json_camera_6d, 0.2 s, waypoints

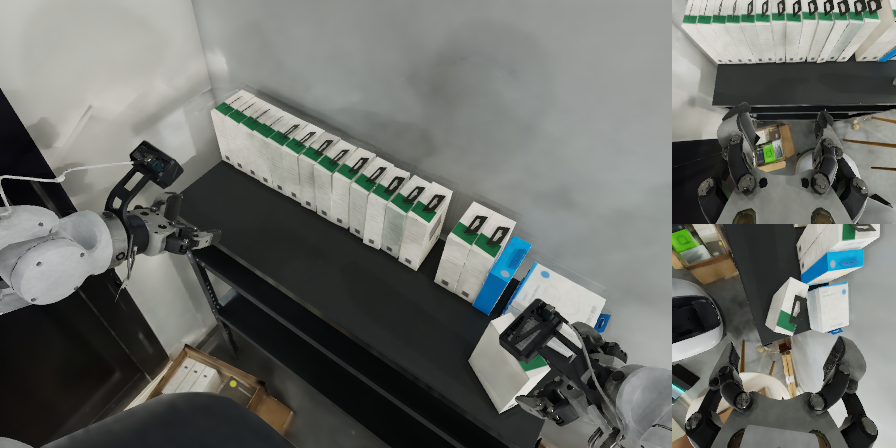R 288 194 606, -13 8 99, 73 -67 14, 119. L -223 -3 718, 49 -16 86, 80 47 -37, 80. Camera 812, 0 -62 -78
{"right": {"position": [0.288, 0.194, 0.606], "rotation": [-0.670, -0.742, -0.028, 0.732, -0.666, 0.144], "gripper": 0.119}, "left": {"position": [-0.223, -0.003, 0.718], "rotation": [0.341, -0.870, -0.355, 0.803, 0.466, -0.372], "gripper": 0.080}}

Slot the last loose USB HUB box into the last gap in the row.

{"right": {"position": [0.293, 0.206, 0.606], "rotation": [-0.543, -0.832, -0.113, 0.818, -0.555, 0.151], "gripper": 0.120}, "left": {"position": [-0.223, -0.003, 0.718], "rotation": [0.341, -0.870, -0.356, 0.802, 0.467, -0.372], "gripper": 0.080}}
